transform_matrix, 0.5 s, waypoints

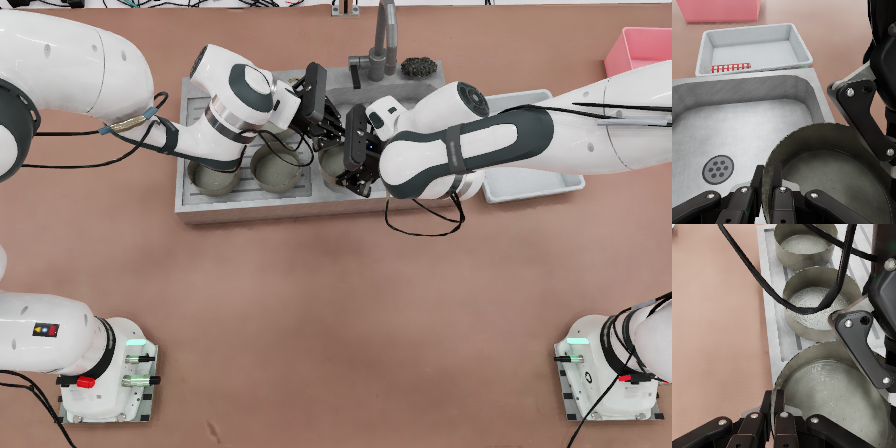R 338 25 172, 3 57 -82, 100 -5 0, 7. L 445 12 170, -4 -76 -65, -100 6 -1, 11. Camera -99 33 1037, 36 1 -93, 0 -100 -1
right matrix: 0.040 0.999 0.033 0.338 0.819 -0.052 0.572 0.025 0.573 0.004 -0.820 0.172; gripper: 0.007
left matrix: -0.043 -0.998 -0.038 0.445 -0.645 0.057 -0.762 0.012 0.763 -0.009 -0.646 0.170; gripper: 0.011

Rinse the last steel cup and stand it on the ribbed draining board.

right matrix: 0.039 0.999 0.032 0.338 0.818 -0.050 0.573 0.026 0.574 0.004 -0.819 0.173; gripper: 0.042
left matrix: -0.039 -0.998 -0.040 0.446 -0.642 0.055 -0.765 0.012 0.766 -0.004 -0.643 0.170; gripper: 0.000
